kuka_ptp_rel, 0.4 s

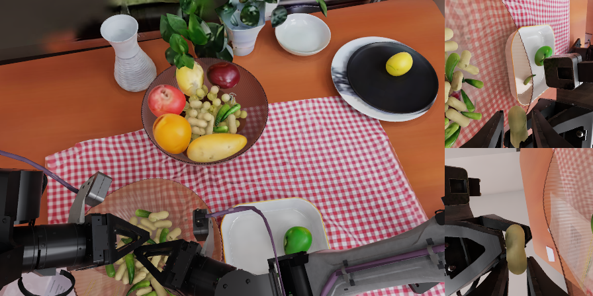R joints 74 116 62 43 31 102, 231 100 167, 72 67 -16, -19 -4 -98, 14. L joints -31 99 73 -43 47 -20, 259 101 171, -16 -75 -64, -28 -58 76, 22. Camera 117 25 698, 38 -19 -91, -45 -89 0

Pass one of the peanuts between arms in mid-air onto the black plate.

R: PTP_REL {A1 -0.04, A2 -0.11, A3 -0.05, A4 -0.09, A5 0.03, A6 0.00}
R: GRIP(8.8)
L: PTP_REL {A1 0.18, A2 0.07, A3 0.08, A4 -0.07, A5 0.33, A6 0.17}
L: GRIP(38.2)
